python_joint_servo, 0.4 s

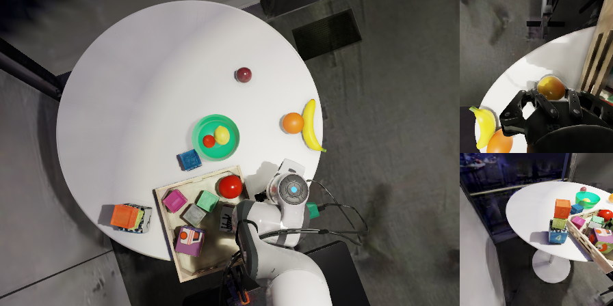R joints 12 13 -26 -145 15 156 -27, 440 -128 19, 1 1 -100, -1 100 1, 59. Camera 471 9 1160, 12 -4 -99, -34 -94 0
arm.servo_j([0.205, 0.220, -0.454, -2.537, 0.267, 2.730, -0.472])
arm.gripper.move(0.059)

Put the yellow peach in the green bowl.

arm.servo_j([0.245, 0.061, -0.526, -2.526, 0.057, 2.585, -0.317])
arm.gripper.move(0.019)
